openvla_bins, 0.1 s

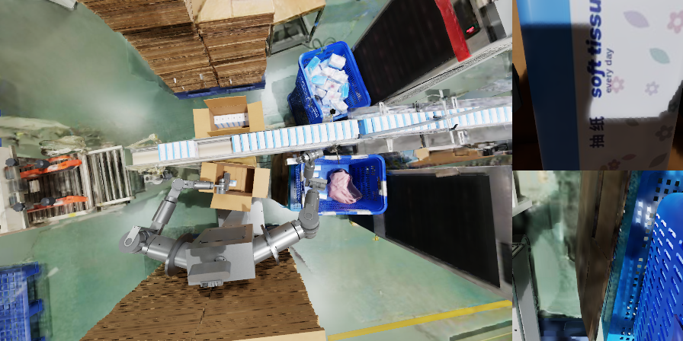R 302 -67 1224, -2 3 100, 99 -11 3, 77. L -279 123 1502, -1 13 99, -11 99 -13, 66. Camera 1592, 0 -4 -100

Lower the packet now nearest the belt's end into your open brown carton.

128 128 128 128 128 128 204 128 127 124 128 128 128 187
